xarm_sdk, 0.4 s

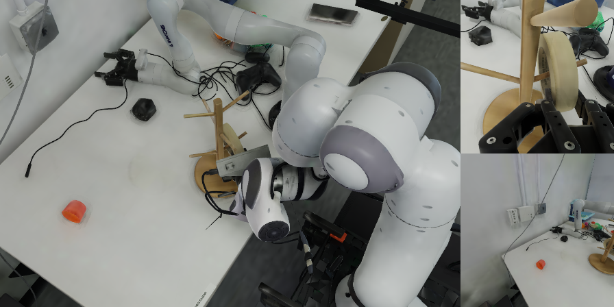R 459 -156 140, 63 -62 -47, -65 -75 12, 31. Camera 100 451 1261, 29 -45 -84, -84 -54 0
arm.set_servo_cartesian([459.4, -155.8, 139.7, 165.9, -61.3, -28.3])
arm.set_gripper_position(303)

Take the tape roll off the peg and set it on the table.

arm.set_servo_cartesian([445.8, -177.5, 149.2, 165.9, -61.2, -28.7])
arm.set_gripper_position(0)
